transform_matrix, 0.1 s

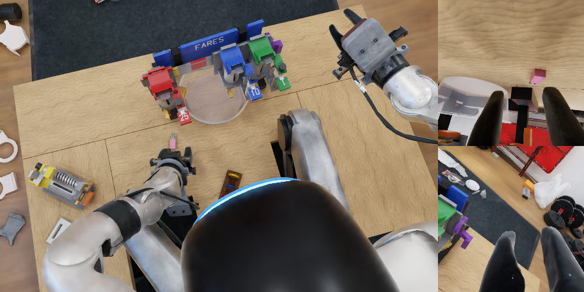R 328 -269 463, 96 6 -29, 21 -83 52, 21. L 294 57 214, 53 -27 -80, 32 94 -11, 36. Camera 118 34 942, 21 -9 -97, -38 -92 0
right matrix: 0.202 0.211 0.956 0.328 0.559 -0.826 0.064 -0.269 0.804 0.522 -0.285 0.463; gripper: 0.021
left matrix: -0.786 0.321 0.529 0.294 0.201 0.941 -0.272 0.057 -0.585 -0.107 -0.804 0.214; gripper: 0.036

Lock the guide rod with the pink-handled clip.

right matrix: 0.192 0.202 0.961 0.331 0.579 -0.813 0.055 -0.272 0.792 0.546 -0.273 0.469; gripper: 0.020
left matrix: -0.748 0.371 0.550 0.303 0.276 0.928 -0.251 0.067 -0.604 -0.036 -0.797 0.214; gripper: 0.035
